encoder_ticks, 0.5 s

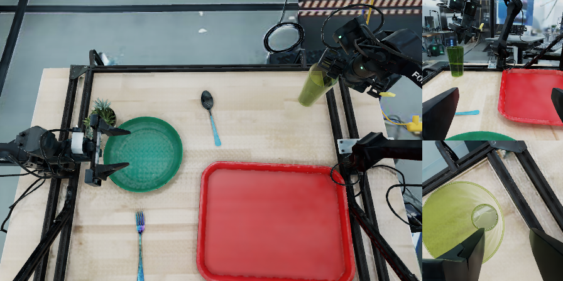R joints -58 68 61 -70 16 61, 211 -383 178, 34 -10 -94, -51 -86 -9, 39. L joints -2 0 0 2 -4 0, 5 217 198, 5 -100 3, -100 -5 0, 80. Camera -211 3 859, 33 -1 -94, -2 -100 0
1392,2819,2741,1247,2236,2742,39,2025,2048,2053,2069,1999,2046,80

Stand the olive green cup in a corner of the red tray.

1365,2830,2671,1335,2229,2711,38,2025,2048,2053,2069,1998,2046,80
